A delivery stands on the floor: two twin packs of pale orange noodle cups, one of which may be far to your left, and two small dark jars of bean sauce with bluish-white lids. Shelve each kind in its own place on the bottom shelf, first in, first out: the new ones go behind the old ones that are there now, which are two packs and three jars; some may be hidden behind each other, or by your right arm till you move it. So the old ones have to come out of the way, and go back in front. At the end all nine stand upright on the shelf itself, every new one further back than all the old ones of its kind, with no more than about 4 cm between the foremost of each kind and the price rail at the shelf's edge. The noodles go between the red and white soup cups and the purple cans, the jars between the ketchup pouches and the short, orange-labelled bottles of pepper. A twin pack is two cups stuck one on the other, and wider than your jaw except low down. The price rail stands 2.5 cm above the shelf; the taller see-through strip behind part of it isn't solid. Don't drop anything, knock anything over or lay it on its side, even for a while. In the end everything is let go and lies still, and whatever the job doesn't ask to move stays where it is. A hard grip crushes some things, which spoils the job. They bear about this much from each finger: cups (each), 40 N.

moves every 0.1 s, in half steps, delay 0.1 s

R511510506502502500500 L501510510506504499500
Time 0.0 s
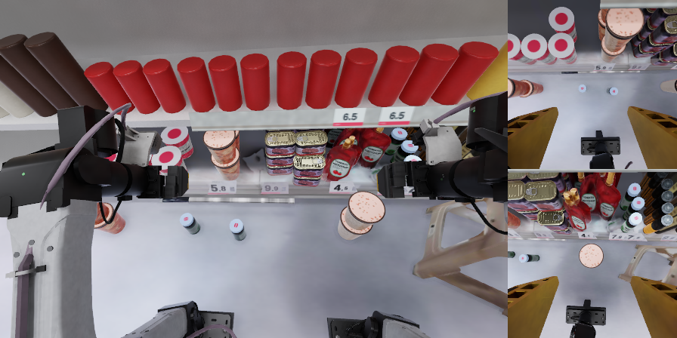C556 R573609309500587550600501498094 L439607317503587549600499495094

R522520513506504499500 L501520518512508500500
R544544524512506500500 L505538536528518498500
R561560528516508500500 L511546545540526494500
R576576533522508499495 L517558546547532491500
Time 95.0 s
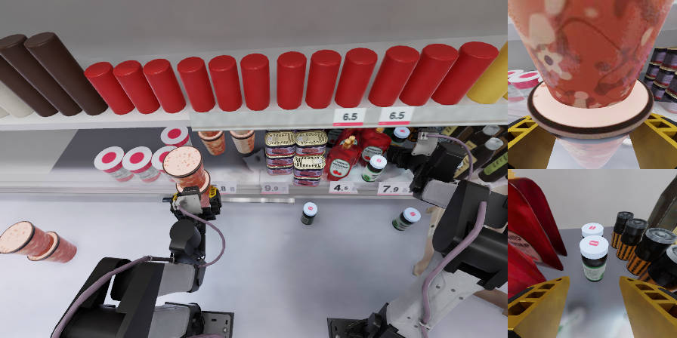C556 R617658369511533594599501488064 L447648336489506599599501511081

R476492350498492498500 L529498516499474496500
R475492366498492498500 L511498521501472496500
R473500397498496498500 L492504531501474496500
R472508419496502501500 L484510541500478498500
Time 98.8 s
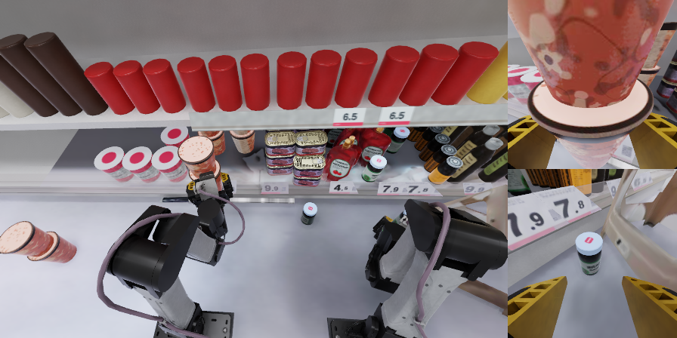C556 R608689311571542557563498423071 L450653350474505596597501526081

R543526558502492502500
R538526555502490502500
R533528550500490502500
R524524543500492502500 L499502510
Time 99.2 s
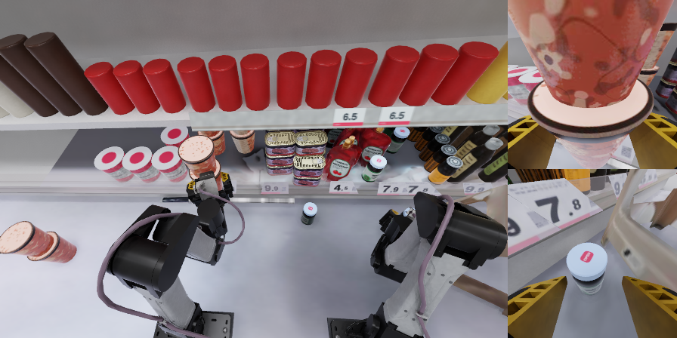C556 R616693318571541557563499422071 L451653350475505597597501525081

R520520540500492502500 L497502521
R510514529498492502500 L493502533
R505508521498494502500 L492504540
R500504516 L491506548
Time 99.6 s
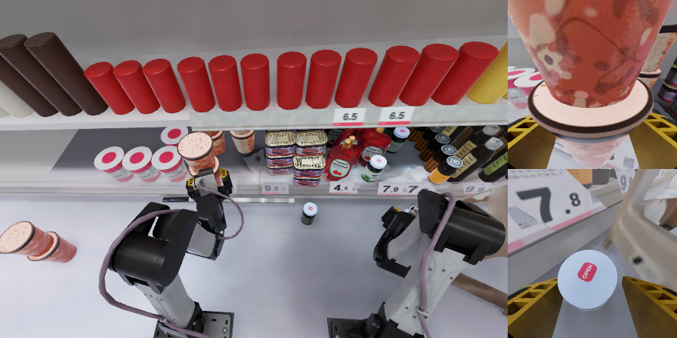C556 R619695322570542558564499423071 L449653354475504597597500525081

R498502516 L491506552
R500502516502496502495 L489506560
R500502516502496502495 L487506565
R498502512502496502489 L490510556
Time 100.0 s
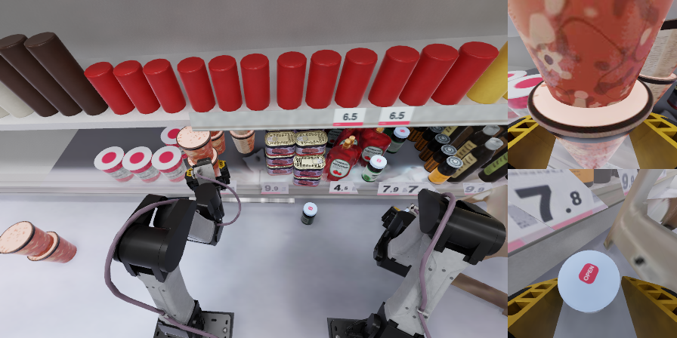C556 R620696323570542558564499424068 L447653363474505596597500526081

R497502507500496500489 L494516545
R498502502500498500489 L500534528
R498500502500498500489 L501548518
R500480502500500500489 L501548508
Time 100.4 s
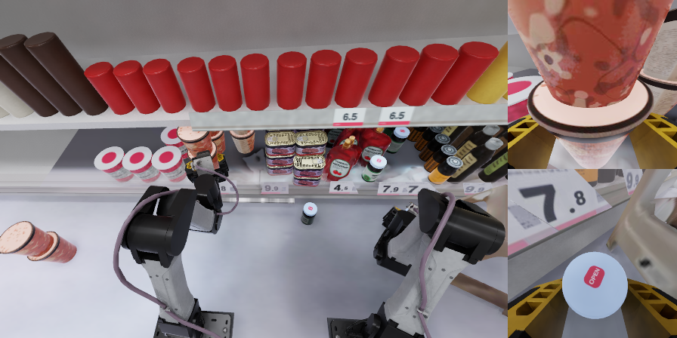C556 R619696324568542560566500425052 L445656371475505597597499525081

R500460502500500500489 L501538504
R503430506504498497489 L500518502
R505404509509496495489 L500508502
R508388513513486494495 L500506500496500501514
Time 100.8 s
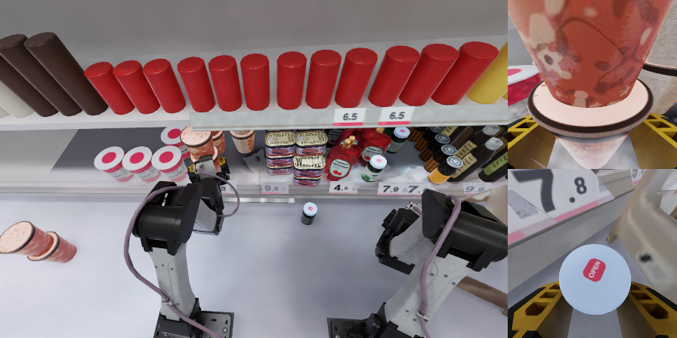C556 R618696322566549557567497426044 L445661371475505597597499525081

R508384513515478494495 L500506500496500501514
R502376516513462494495 L506496483496500501508
R493368521511450494505 L509488464
R484358529515440492500 L516470429
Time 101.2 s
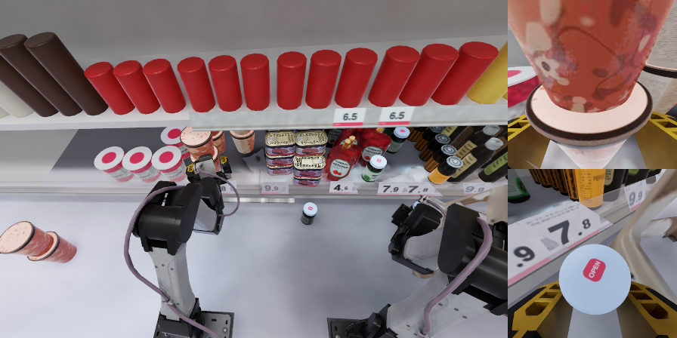C556 R619683322558551564574499433044 L445661371475505597597499525093

R481348539519436489500 L522452400
R481344553522432487500 L528460387
R481338561526432486500 L525478383
R481352563528436484500 L514502403494496501500
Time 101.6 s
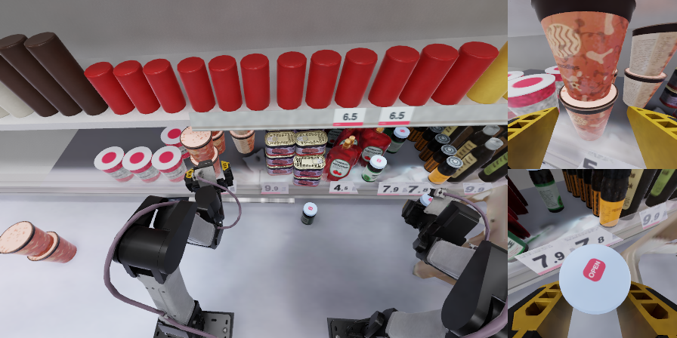C556 R617670323536555576589503455044 L450652358478504597598499522093

R478370560526440484500 L505508422494496501500
R477394554524448486500 L475510441494498501500
R481410549522454487500 L452514446492500499500
R486428542520464487500 L411524442490498497500
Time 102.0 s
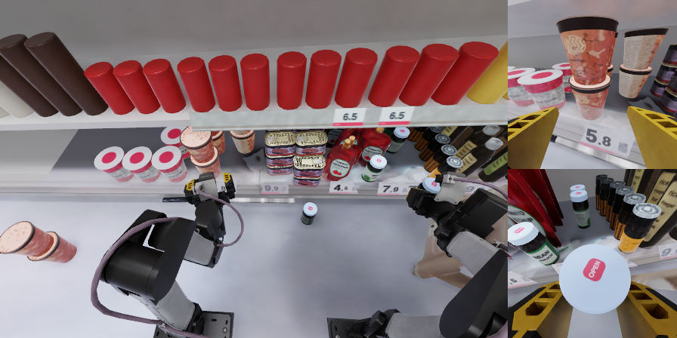C556 R615659330515550585598505480044 L450652348478506597597500522093

R491448534517472489500 L380530437488498498500
R493460523513480492500 L363538431485496496500
R498460516511486492500 L365540431483496496500
R502456516513492492500 L371540430485498494500
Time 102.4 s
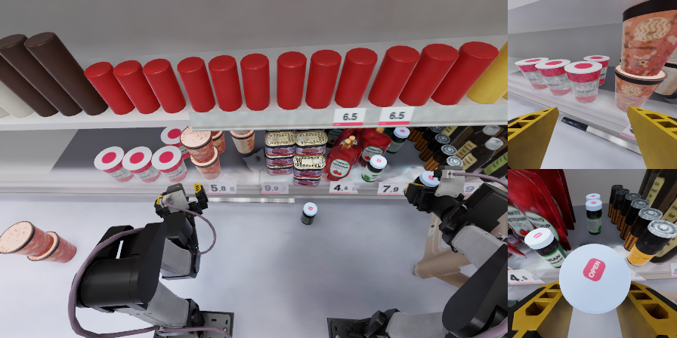C556 R613657333505548588600504491044 L424656339467511594594500534093

R504452516515494492500 L375542429485500496500
R506454515513494492500 L380546426485500496500
R506454515513494492500 L386554428485500494500
R506458513513496492500 L385548430489502495500
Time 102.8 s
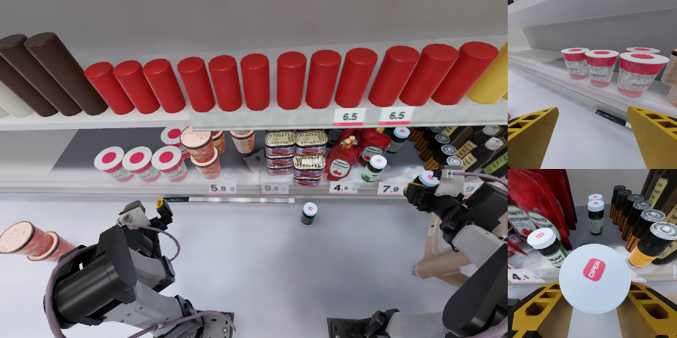C556 R613656334504547588600504493044 L395661325455517587589499546093

R503470508509498495500 L381540434493502497500
R500482502 L381540430496502499500
R500486500 L384544428495502497500
R500486500 L384546424498502498500
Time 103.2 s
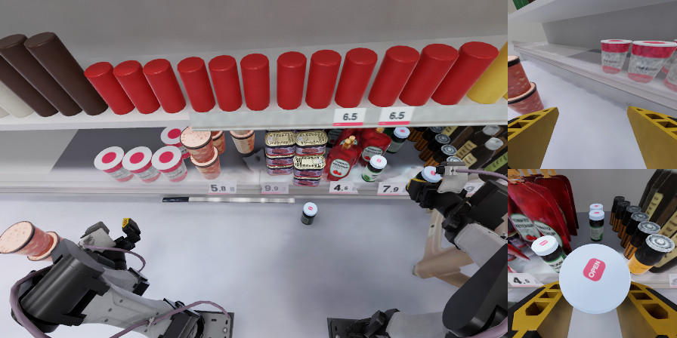C556 R613653335503543590600502495044 L368666311446518582584499555093

R502488500 L384544424500504500500
R502490500 L384546422502506500500
R502494500 L384546422504506499500
L391544429506508501500
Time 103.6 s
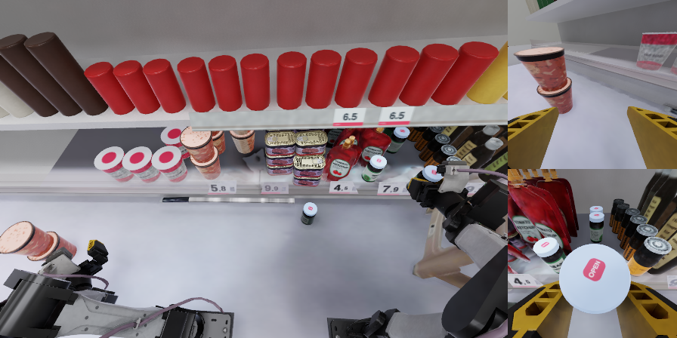C556 R613652335504542590600502495044 L342671295441516579580500560093

L398546436508510501500
L421546455508514499500
L439546470508516497500
L468546501509516495500
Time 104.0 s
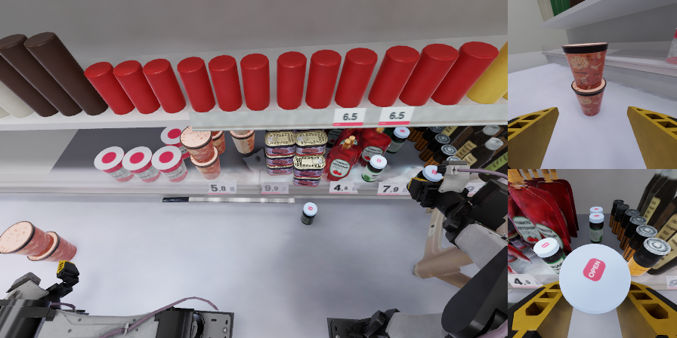C556 R613652335504542591600501495044 L322676283441509580580503559093

L485548520509514493500
L497552533509512491500
L497550535507508491500
L503538532505506491500
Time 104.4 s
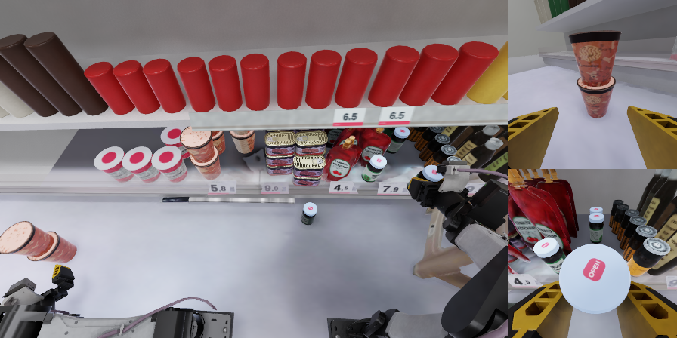C556 R613652335504542591600501495044 L316681283444505583583503556093

L510528525503504490500
L508520515503502492500
L508518511501502494500
L508518511501502492500
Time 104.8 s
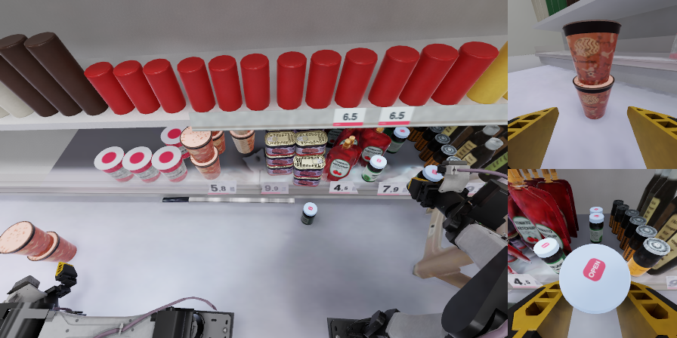C556 R613652335504542591600501495044 L315682285446504584584502554093

L510520511501502492500
L509520509501500492500
L507518507501500494500
L505512503
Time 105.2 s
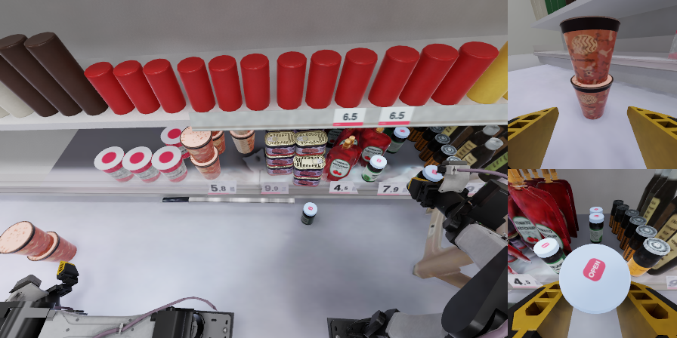C556 R613651335504542591600501495044 L316684286446505584584500554093

L502506500
hold
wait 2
R501502518 L492510513
R501506534 L479520525
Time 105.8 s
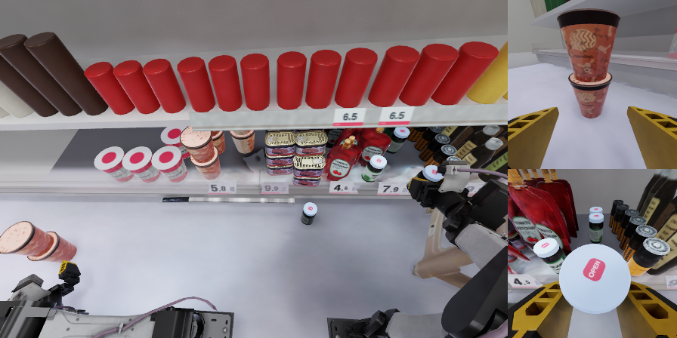C556 R613651335504542591600501495044 L316685287447505584584499553093

R506514570 L464532544
R500534599495498505500 L451534554
R498556613491500507500 L448524556
R501562615491502507500 L449514556
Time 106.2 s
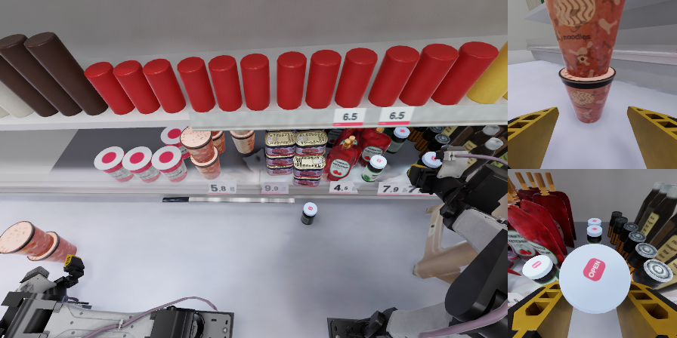C556 R615649347505539592600498496044 L312691294448506585585498552093

R503558607493504505500 L453502549
R504554596493504505500 L454494545
R502556568493504505500 L459494536
R500558544493502505500 L464494529
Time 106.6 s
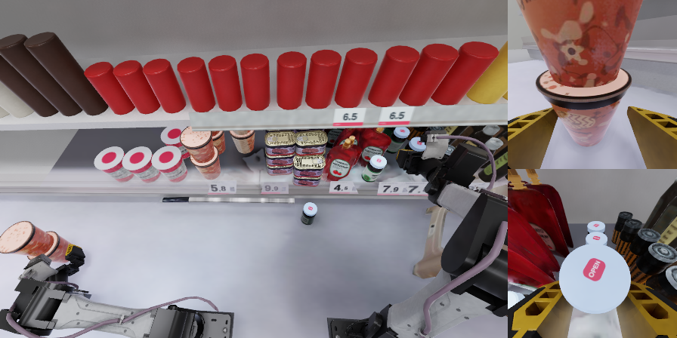C556 R616654365504539592600499496044 L306693303448506585585498552093

R498570527493502505500 L475494520
R495580521492502503500 L483494511
R491578522490500503500 L488494504
R489574522490498503500 L490494503
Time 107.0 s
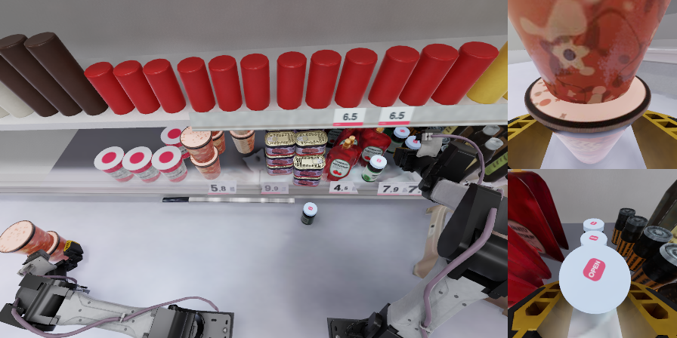C556 R617659369506539592600500494044 L304693306447506584584498554093

R490556518492498503500 L490494503
R492542511494500503500 L494494503
R491534507 L496496501
R489532508494500503500
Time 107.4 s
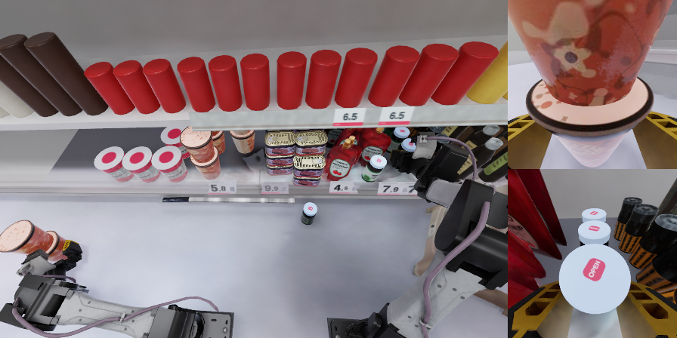C556 R617663371505540591600500494044 L303693306447506584584499554093

R489534506494498503500 L498498502500500500495
R487536506494498503500 L498498502500500500495
R488532504494498503523 L498498502500500500489
R492522501494500503523 L498498502500500500489
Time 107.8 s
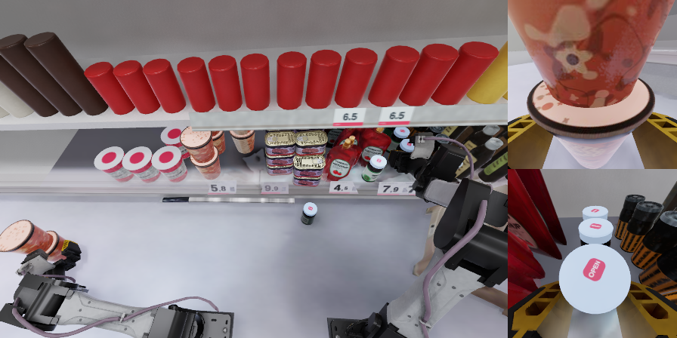C556 R617665372505541591600500495048 L302692307446506584584499554087

R496504484494500503513 L500492502500500500489
R495502464492500503500 L500486502500500500489
R494486430492500503500 L500474502500500500489
R490466400494500503500 L500460502500500500495
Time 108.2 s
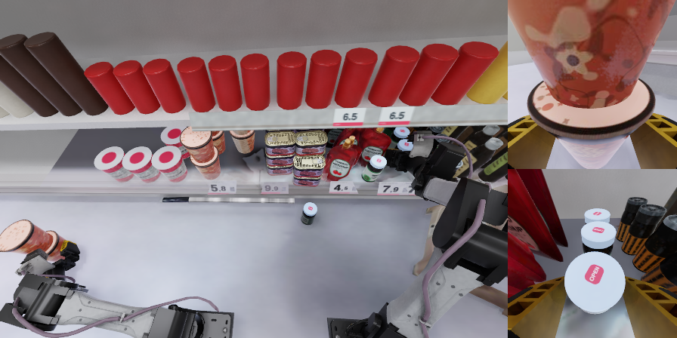C556 R616664372504541591600500495066 L302692307446506584584499554082

R492460372 L500450502500500500495
R490468358 L500442502500500500495
R484490365494496501500 L502438502501502504505
R481504380494494503500 L502434500501502506500
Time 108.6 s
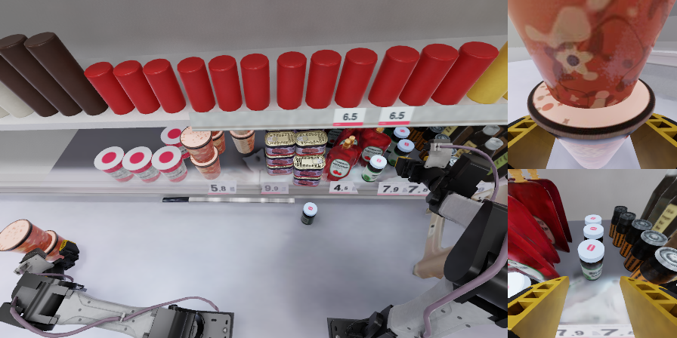C556 R616654354507540592600500492066 L302692307446508584584496555082

R475514409494498503500 L500434500501502508500
R472520429492504503500 L498434500501502510500
R449532443491512505500 L498436500502502512500
R433540445488522504500 L498436500502502512500
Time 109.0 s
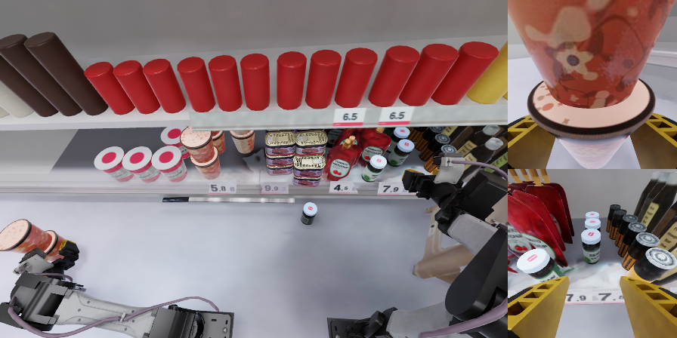C556 R614652342508539592600500491066 L302692307446509584584495555082

R397556444487528506500 L498436500502502512500
R374568439485530506500 L498436500502502512500
R365580433483530509506 L494438501502502512500
R368586428483532507506 L494446501502502512500
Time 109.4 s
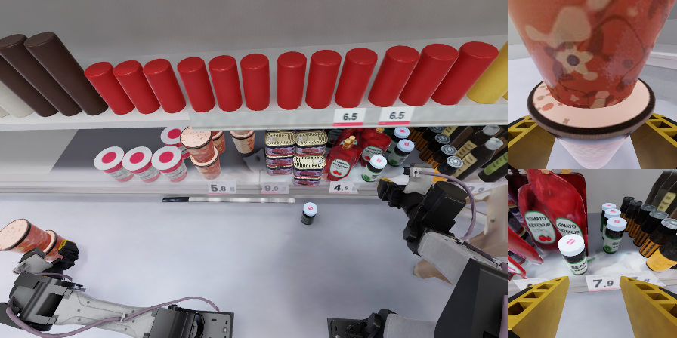C556 R593657337512541590599500487067 L303690307446509584584495555082

R376584423485532506506 L496464501501502508500
R383582418486530504500 L502488500
R390576413490528501505 L504504499
R396572408494524499500 L504506499
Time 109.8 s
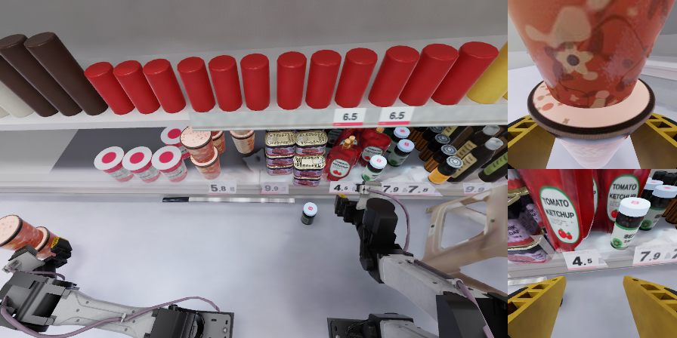C556 R564666329513546588599501485075 L302683307446506584584498554082

R403568403497522496500
R411570402499520494500 L500504498
R432564407503522492500 L500504498
R450552418509524491500 L500504500
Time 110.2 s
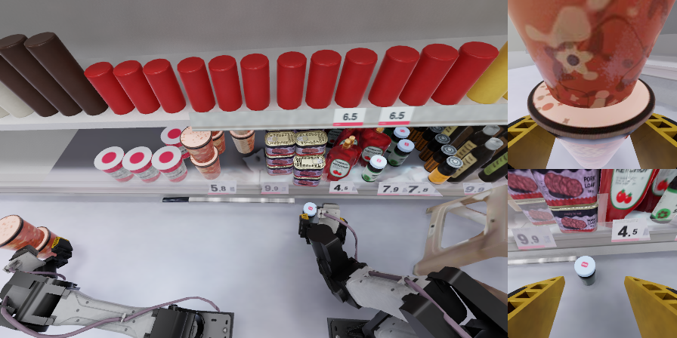C556 R537675317508547588599502490077 L302683307446506584584498554082

R480536442517528491500 L500504500
R491522467523530495500 L500504500
R517514491521530495500 L500504500
R531512504518526495500
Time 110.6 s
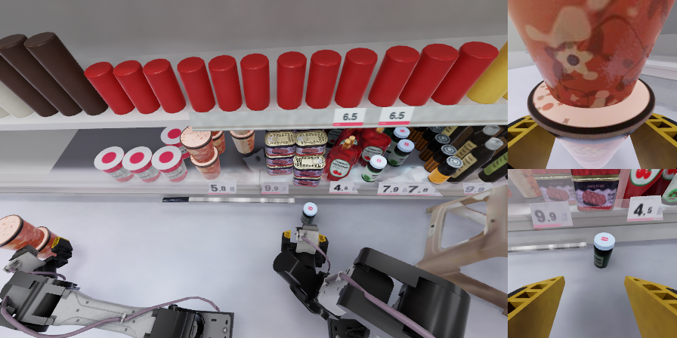C556 R526682309513542590599500485077 L302683307446506584584498554082

R540516512513520492500
R542526514508514487500 L500504498
R544528510501510482500 L500504498
R543526504497506478500
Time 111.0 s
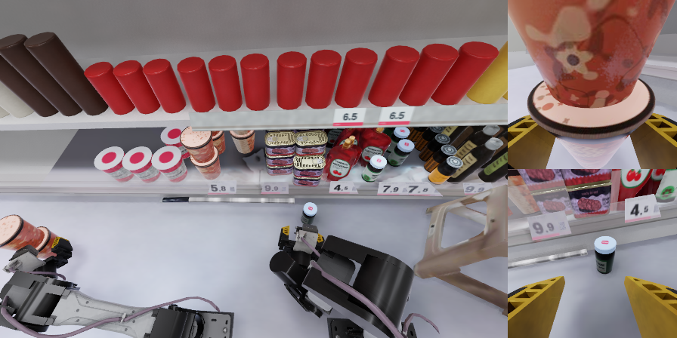C556 R525684312518534592597508478077 L302683307446506584584498554082

R536516499495504480500
R531514493493504481500
R529512490494504485500
R529512490494504485500
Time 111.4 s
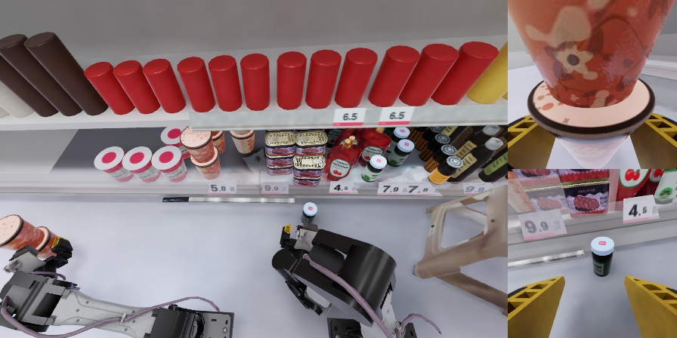C556 R527685314520532593597506477077 L302683307446506584584498554082

R529512490494504485500
R529512490494504485500
R529512488494504487500
R523508489497504490500
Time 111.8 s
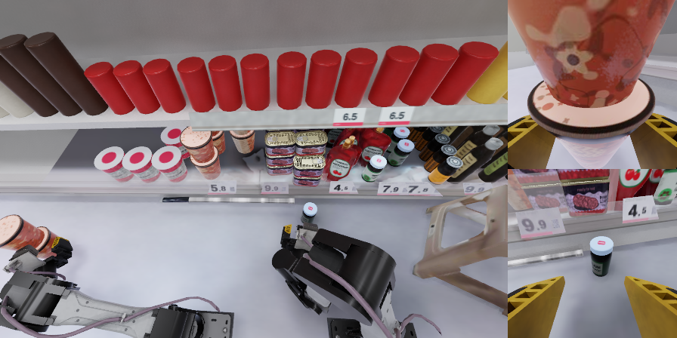C556 R528686314521533592597503477077 L302683307446506584584498554082

R519506491497502492500
R511504494
R506502497
hold
